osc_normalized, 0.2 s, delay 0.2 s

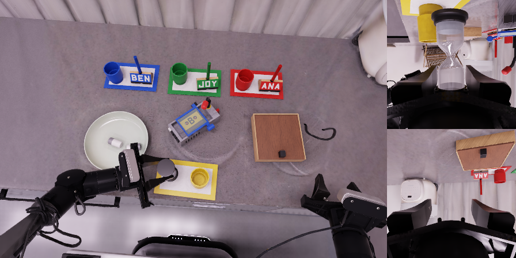R 251 -350 188, 85 -19 -49, 21 98 -1, 67. L 280 48 117, 31 -90 -31, 95 31 4, 39. Camera 152 -26 762, 35 1 -94, 5 -100 1

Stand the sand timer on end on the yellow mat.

[-0.045, -0.122, 0.033, 0.027, 0.038, -0.124, -0.58, 0.002, 0.005, -0.029, 0.001, 0.007, 0.003, 1.00]
